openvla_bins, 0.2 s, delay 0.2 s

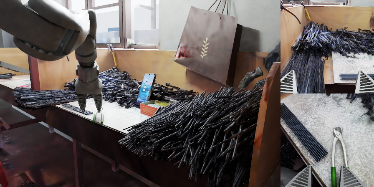R -211 67 953, -9 73 67, 99 0 12, 54. L -557 -107 1034, 63 24 73, 73 13 -67, 119. Camera 314, 0 -98 -22

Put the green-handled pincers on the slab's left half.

127 128 127 128 128 128 116 128 128 128 128 128 128 252
